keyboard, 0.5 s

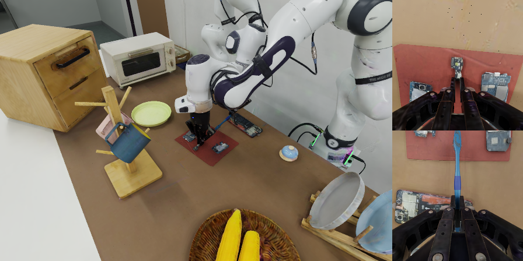R 157 575 763, -20 96 -22, -73 0 68, 9. L 17 619 627, 3 100 -3, -77 5 63, 10. Camera 638, 0 67 75, 100 0 0

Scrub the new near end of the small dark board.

R> x9 L> f14 e1 x10
